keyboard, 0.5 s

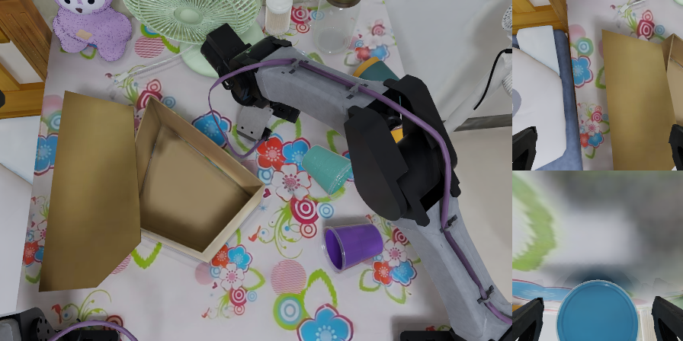R 48 682 466, 31 81 50, -86 2 51, 74. L -345 404 268, 0 89 45, 100 -1 1, 90. Camera 712, 0 92 40, 100 0 0

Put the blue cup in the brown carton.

R> x1
